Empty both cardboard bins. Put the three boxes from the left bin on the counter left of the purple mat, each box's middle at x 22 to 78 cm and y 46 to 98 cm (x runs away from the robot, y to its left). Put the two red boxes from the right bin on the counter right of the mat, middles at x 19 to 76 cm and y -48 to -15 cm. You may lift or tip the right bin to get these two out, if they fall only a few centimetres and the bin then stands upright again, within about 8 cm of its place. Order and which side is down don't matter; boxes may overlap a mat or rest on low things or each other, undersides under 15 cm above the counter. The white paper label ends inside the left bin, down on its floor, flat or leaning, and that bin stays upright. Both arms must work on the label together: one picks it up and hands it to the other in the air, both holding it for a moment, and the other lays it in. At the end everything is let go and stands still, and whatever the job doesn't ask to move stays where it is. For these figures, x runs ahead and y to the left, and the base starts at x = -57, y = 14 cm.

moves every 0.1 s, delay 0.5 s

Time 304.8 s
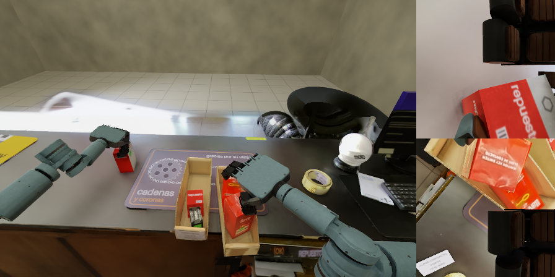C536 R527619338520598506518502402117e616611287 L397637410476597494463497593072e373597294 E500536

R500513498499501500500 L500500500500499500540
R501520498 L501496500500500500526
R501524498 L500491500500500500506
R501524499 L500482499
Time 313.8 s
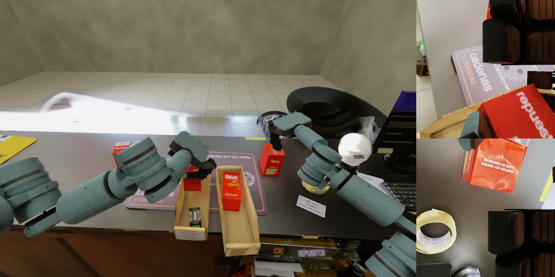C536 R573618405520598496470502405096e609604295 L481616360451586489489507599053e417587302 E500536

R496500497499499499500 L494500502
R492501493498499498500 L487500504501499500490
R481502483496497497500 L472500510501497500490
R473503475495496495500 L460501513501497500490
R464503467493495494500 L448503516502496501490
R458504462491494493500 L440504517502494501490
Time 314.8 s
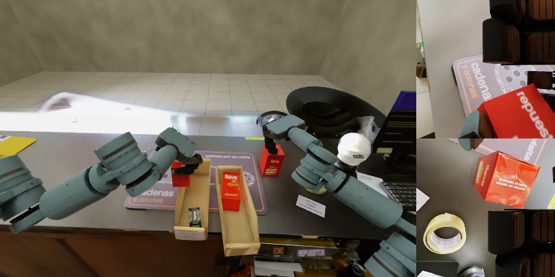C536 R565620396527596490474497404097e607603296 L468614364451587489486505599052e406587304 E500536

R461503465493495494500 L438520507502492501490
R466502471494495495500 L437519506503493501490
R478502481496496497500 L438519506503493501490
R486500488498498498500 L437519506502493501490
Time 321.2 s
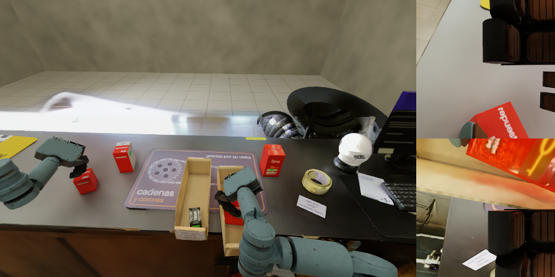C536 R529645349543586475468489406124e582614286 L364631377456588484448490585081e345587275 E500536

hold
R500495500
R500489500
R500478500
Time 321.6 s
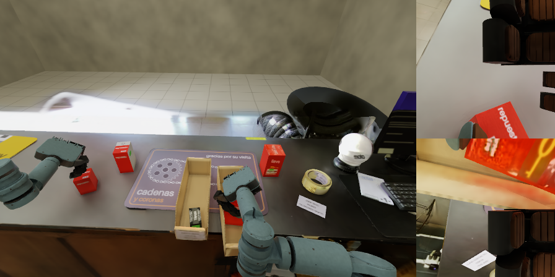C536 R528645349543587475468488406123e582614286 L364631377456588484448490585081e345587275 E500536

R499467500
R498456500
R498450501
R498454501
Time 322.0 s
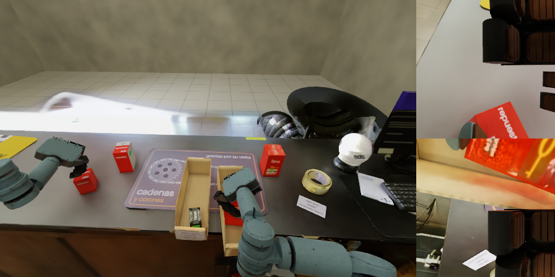C536 R528644349544586474469488406122e581613287 L364631377456588484448490585081e345587275 E500536

R498460500
R499473500
R499483501
R500492501
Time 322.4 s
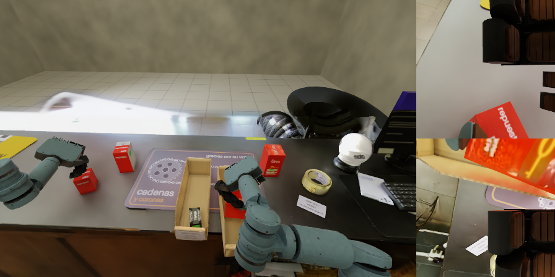C536 R529630349544586474468488406122e579608290 L364631377456588484448490585081e345587275 E500536

R499497500
hold
hold
hold
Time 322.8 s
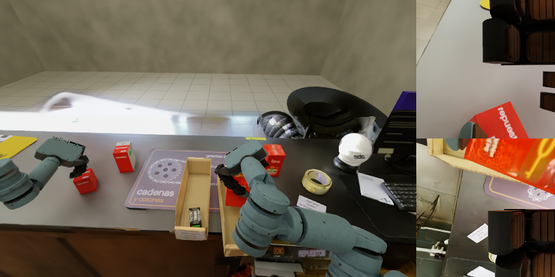C536 R528616349544586474468488406122e575602294 L364631377456588484448490585081e345587275 E500536

hold
R507500502 L507500498
R514500504 L514499496500501500500
R529501509 L529499491500503499500
R542500513 L541500487499503498500
R555502515502500500490 L554500483499503497500
R562503515 L562499481499504497500
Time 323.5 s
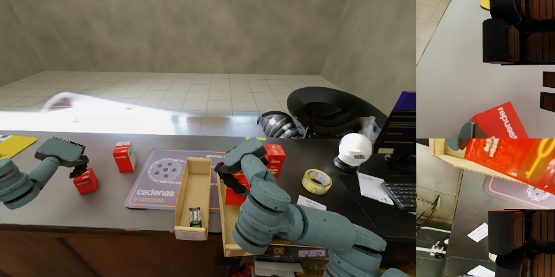C536 R528614349544586475469488406122e576601295 L364631376456588483448490585081e345587275 E500536

R565505513502499500490 L564499481499505497500
R564506512502499501490 L563499481499505497500
R553527510502500500490e562507477 L564499480499504497500
R540546507e555509470 L565499480499504497500
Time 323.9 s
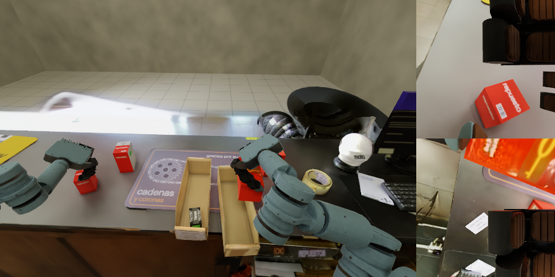C536 R542614353544586476469489405122e587603296 L378631372457589484450492586081e349589278 E500536

R530556503500499498490 L565500480499505496500
R521558502 L564499480499505496500
R512547500 L564499480499504497500
R507535499 L565499480499504497500
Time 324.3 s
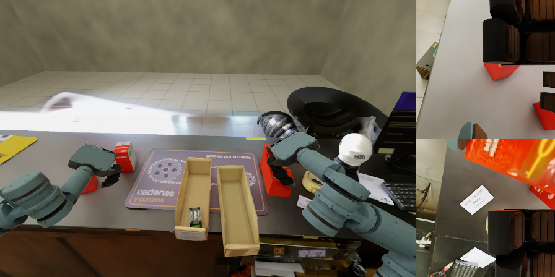C536 R567617359543588480471492405122e610609290 L404630364459590485455495589081e361596285 E500536

R502523500 L565499479499505497500
R501516500 L564499479499505497500
R500508500 L564499479499504497500
L563499479499504497500
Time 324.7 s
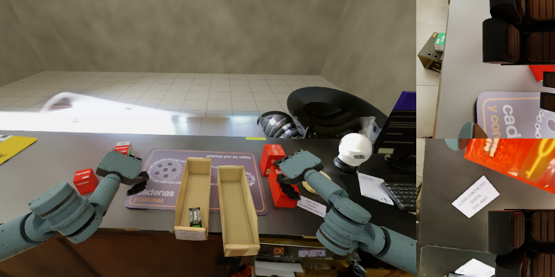C536 R578639361544588481472493404122e625614278 L431630356462592486461497592081e380604291 E500536

L557499481499504497500e545493496
L549499483499503498500e539491495
L533498490
L521499493500502499500
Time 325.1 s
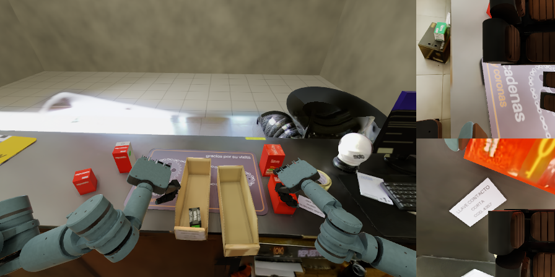C536 R579647361544588481472494404122e626616275 L458630348465593487466500594081e402608292 E500536

L509500497
L502500499
hold
hold
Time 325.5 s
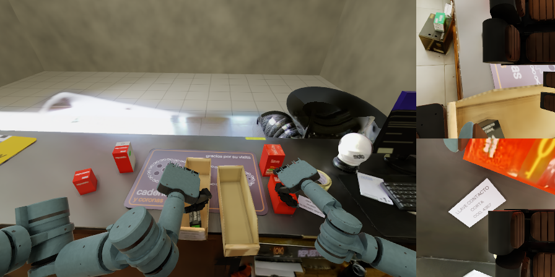C536 R579647362544588481472494404122e626617274 L479630341467594488470502595081e420606290 E500536

R501500500500500500532 L500506500499500504500
R501500500500500500532 L500511500499500507500
R500493499500500500523 L501518501498500511500
R500486499 L500525501497499515500
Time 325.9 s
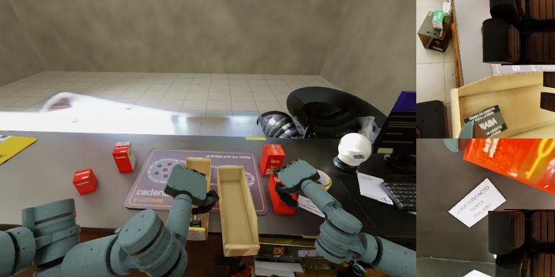C536 R579647362544588481472494404122e626617274 L483630340468594488472502596081e424606289 E500536

R499473499 L501524500498499511500
R500463499 L501521500499500506500
R499469500 L500516502499501503500
R499479501 L499513503500502501500
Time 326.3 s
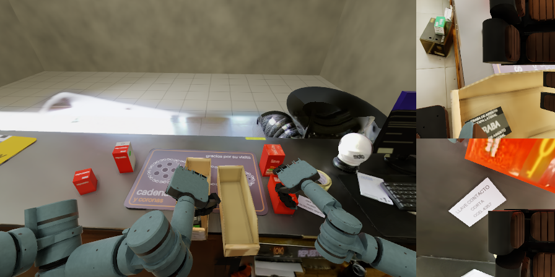C536 R579647361545588481472494404139e626616275 L483633340460591487471501596081e425606288 E500536

R499490501 L498507509500505500500
R499497501 L496502514500507500500
L495500517500507500500
L496500517500508500500
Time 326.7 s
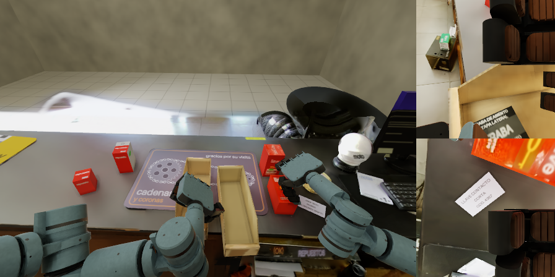C536 R579636361545587481472493404140e626614278 L483642341448584484471500596081e429606286 E500536

L496499516500507500500
L495497515501507500500
L498493507501504500500e490490511
L499490500e498489509
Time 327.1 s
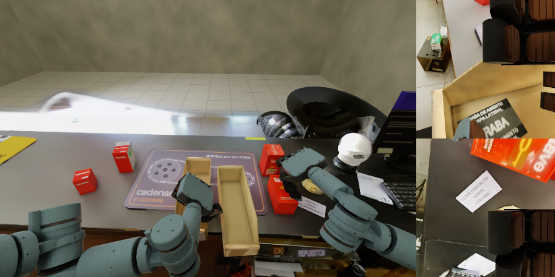C536 R579633361544588481472493404140e625612280 L483645344447584489479500598081e425607288 E500536

L501492499
L500497500
hold
hold
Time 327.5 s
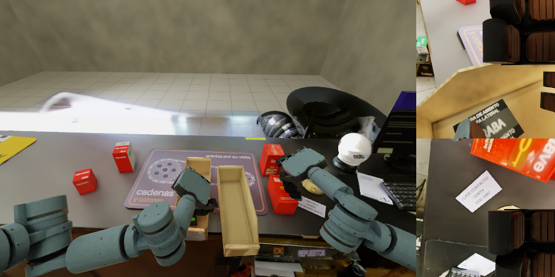C536 R579633361544588481472493404140e625612280 L481644350447584495489500599082e418606292 E500536

hold
hold
R505504499502501501500 L500500494499498501500
R510508499503502503500 L500499489498496502500
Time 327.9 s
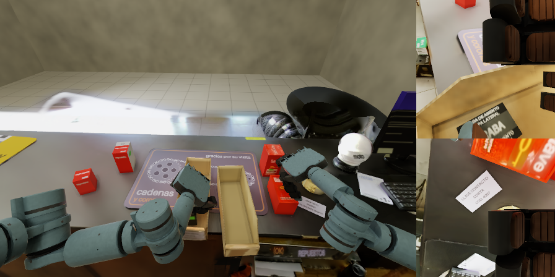C536 R579633361544588481472493404140e626613279 L481642351447584495489499599082e418603293 E500536

R518514498505504505481 L501502483497494503500
R524515498507505506481 L501506479496493504500
R522514497505505505471 L502513487498496502500
R518510498504504504478 L502517496e503501498
R516508499505503504470 L500516499500500500460e499500500
R517507498505503503477 L499511501500501501460
R517508498504504503470 L499506500500500501470
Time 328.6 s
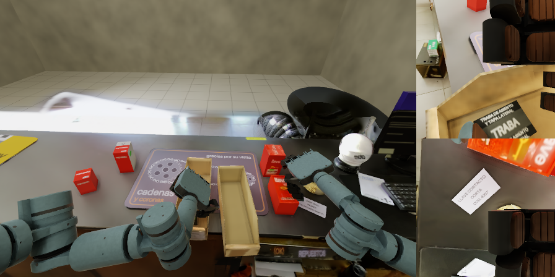C536 R584636361538592486468498405125e629615273 L481642345444582488482502598082e422603292 E500536

R516508499504504504478 L500501500500500500478
R519514498505504505470 L501500500500500500480
R522520498506504505478 L500500500500500500480
R522536497506505504493 L500500500500500500481
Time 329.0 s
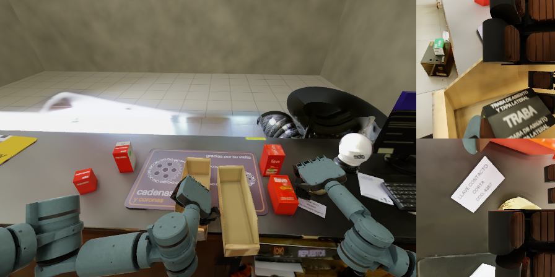C536 R591639360530595491463503407075e634617263 L481648343443581486480503598053e425604290 E500536

R521548497505505504500
R513543497502502501500
R505532498
R501519500
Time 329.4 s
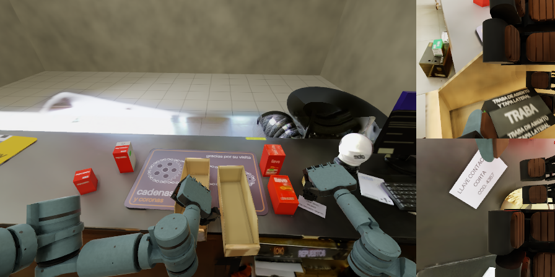C536 R598644360522598498457507410025e637619255 L481649343443581487480502598048e425604290 E500536

R501511500
R500505500
hold
hold
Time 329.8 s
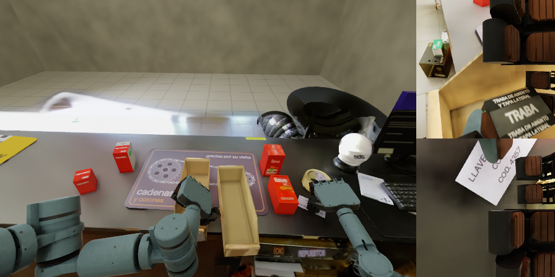C536 R605660359517599502452510413021e637621249 L481649343443581487480502598048e425604290 E500536

hold
R500500494500505500500 L500495500
R500500488500510500500 L500489500
R497501480500516501500 L500477500
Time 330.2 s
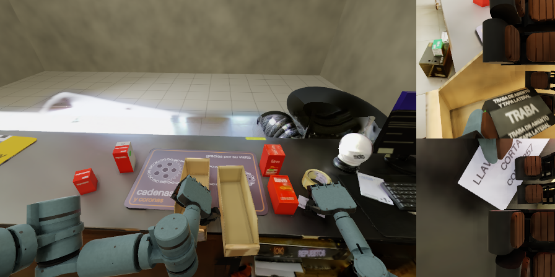C536 R605664359517599503452511413020e635621249 L481649343443581487480502598047e425604290 E500536

R497501475500521501500 L500467500
R494502474500522502500 L500457501
R495501474500521502500 L500450502500500499484
R495501474500521502500 L500453502500500499490e503471515
R496501474500522501500 L500460501e503473513
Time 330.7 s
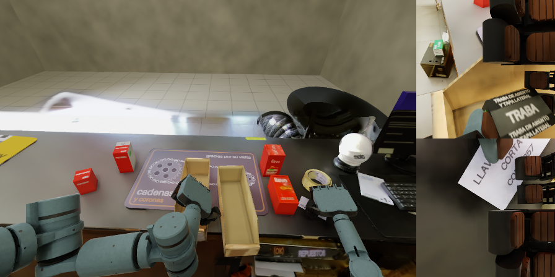C536 R606664356519598501443512419020e631624248 L481646343443581486480503598046e425603291 E500536

R495501475498521502500 L500472502
R495501476497520504500 L501483501
R495499481493512511500 L500492500
R495499485490504517500 L500497500
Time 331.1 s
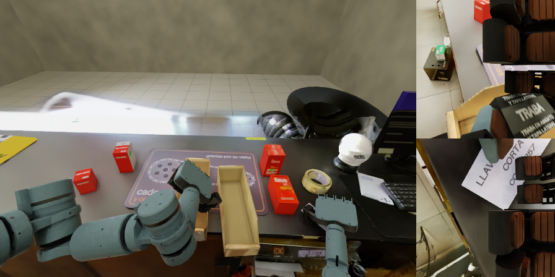C536 R605664345517598496420511441020e615631245 L481628343443581486480503598022e426596295 E500536

R497499487494501511500
R498500487498500504500
R499501492
R500500497
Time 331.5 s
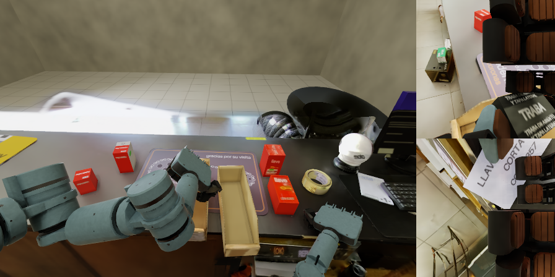C536 R604664335510599488406505467020e601634246 L480618343443581486480503598023e426589298 E500536

hold
hold
hold
hold
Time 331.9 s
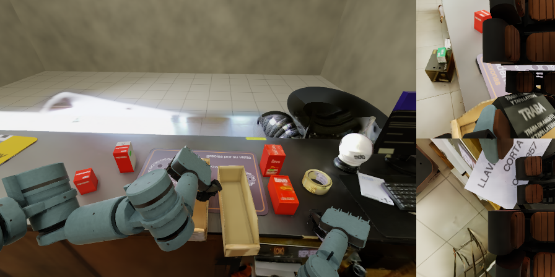C536 R603663329496598480405490470020e600635244 L480618343443581486480503598023e426588299 E500536

R500495500 L495500504
R500490500 L490501508
R499490494505495497500 L477501516501499500500
R497492489510490494500 L466500523
R501497481512486490518 L454503529502498500500
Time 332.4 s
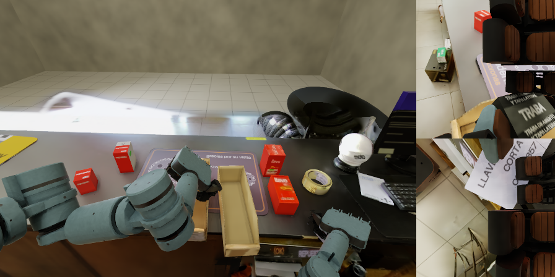C536 R603664329496598480405490469020e600635243 L480618343443581486480503598023e426588299 E500536

R505497478515483488518 L447507531503497500500
R508499476515481486526 L443514526503497501500
R508499476515481486519 L443520522503497501500
R506504481515482486520 L443524518504496501500
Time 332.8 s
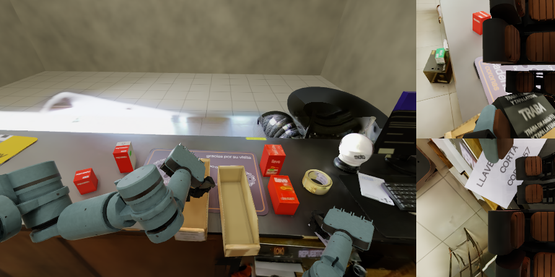C536 R603660327500599485407495465020e604634240 L474618348443581486480503598023e419589301 E500536

R504509487515482486513 L442526516504496501500
R501515495516481486511 L443527516503497501500
R501519500516481486507 L442526516503496501500
R501515510513486489506 L442526515503496501500
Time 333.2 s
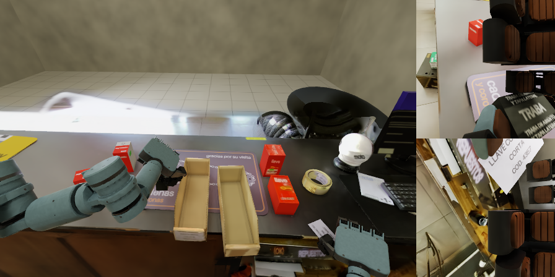C536 R604658319517598511420520444049e620629226 L453621359444582488477498597023e398591302 E500536

R504511517510490492500 L442527515503496501500
R505505523505495496500 L445526514503496502500
R507501527 L449524513503497502500
R505498523 L468524508
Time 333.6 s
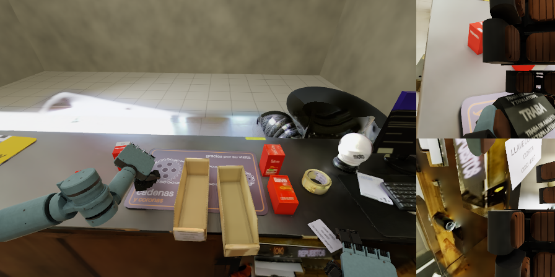C536 R604663315526588541444548433068e629625226 L429632366444583490472493596023e378594297 E500536

R504499518 L483525502e498514489
R502500509 L495520500e503514492
R501499502 L498515499
L500508499
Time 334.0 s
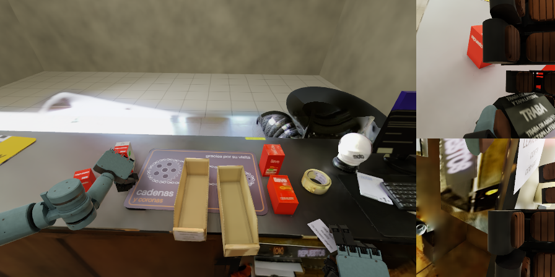C536 R606667322528579554457561433071e627627234 L407643373444583491467488594023e365596289 E500536

L500502500
hold
hold
hold
